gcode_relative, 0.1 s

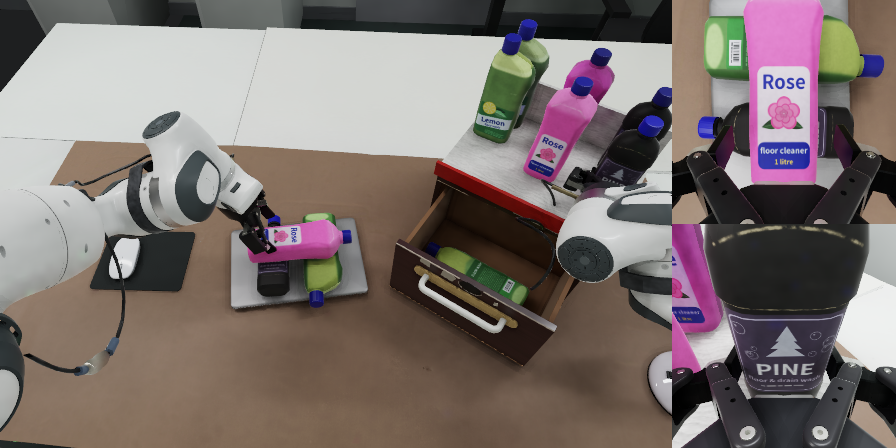R 631 -475 267, 80 -48 -37, -51 -86 1, 72. L 553 183 131, 8 -38 -92, -98 -19 0, 88. Camera -4 -7 924, 60 6 -80, 8 -100 -1

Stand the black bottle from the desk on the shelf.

T1 G91 G1 X-1.9 Y0.5 Z1.1 A0.0 B0.0 C0.0 S55.6
